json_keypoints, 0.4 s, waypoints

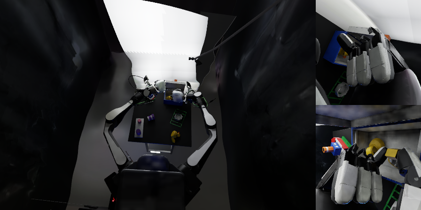R 629 -157 79, 29 -4 -95, -8 -100 2, 16, tips 40 92 66, 43 51 71, 23 74 5, 38 72 -10, 49 71 -26. L 641 44 161, 22 14 -96, 47 -88 -2, 28, tips 34 -100 74, 34 -45 76, 17 -76 7, 31 -76 -4, 42 -80 -24. Camera -171 -5 1272, 51 2 -86, 4 -100 0
{"right": {"points": [594.2, -152.5, 193.9, 630.8, -139.7, 78.9, 628.1, -175.1, 79.6], "thumb": [40.4, 92.3, 65.8], "index": [43.0, 50.8, 70.8], "middle": [23.0, 74.3, 4.5], "ring": [38.1, 71.8, -9.5], "little": [49.5, 70.5, -26.0]}, "left": {"points": [614.1, 27.1, 276.8, 652.5, 23.0, 160.6, 629.8, 65.8, 161.7], "thumb": [33.8, -99.8, 74.1], "index": [34.4, -44.8, 75.8], "middle": [17.2, -76.4, 7.4], "ring": [31.0, -75.6, -3.7], "little": [42.3, -79.5, -24.2]}}

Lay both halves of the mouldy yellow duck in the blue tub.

{"right": {"points": [594.2, -152.5, 193.9, 631.4, -132.5, 78.8, 627.6, -182.2, 79.8], "thumb": [40.3, 94.9, 66.5], "index": [43.0, 49.1, 71.3]}, "left": {"points": [614.2, 27.1, 276.8, 654.1, 20.2, 160.6, 628.3, 68.7, 161.8], "thumb": [33.8, -99.3, 74.0], "index": [34.5, -45.4, 75.6]}}
